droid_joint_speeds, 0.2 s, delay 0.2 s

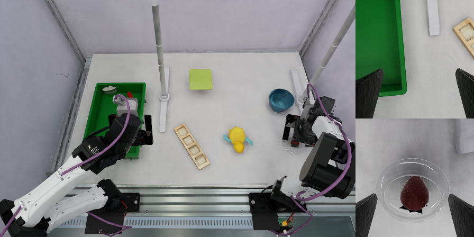R joints -27 82 43 -31 -4 -11, 237 -420 33, 33 -9 -94, -27 -96 0, 84. L joints -46 45 47 -43 -31 -28, 211 193 201, 81 -12 -57, -9 -99 7, 85. Camera -171 20 941, 50 4 -87, 1 -100 -4

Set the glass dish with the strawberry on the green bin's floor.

[-0.01, 0.00, 0.00, 0.02, -0.03, -0.01, 0.11, 0.00, 0.00, 0.00, 0.00, 0.00, 0.00, 0.00]
